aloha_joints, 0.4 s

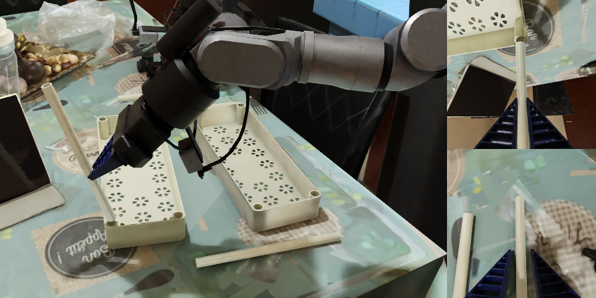R joints -44 -55 53 -74 -49 40 -55, 508 -333 22, 54 2 -84, 4 -100 0, 32. L joints -57 22 -16 -53 27 52 -99, 665 164 149, 64 -11 -76, 18 98 1, 14. Camera 653 883 655, -21 -81 -55, -97 24 3
[-1.003, 0.387, -0.280, -0.927, 0.469, 0.902, -1.720, 0.14, -0.761, -0.960, 0.927, -1.290, -0.853, 0.700, -0.967, 0.31]

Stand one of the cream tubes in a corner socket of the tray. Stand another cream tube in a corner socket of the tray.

[-1.047, 0.361, -0.282, -0.797, 0.483, 0.830, -1.680, 0.00, -0.757, -0.942, 0.932, -1.264, -0.847, 0.686, -0.971, 0.00]
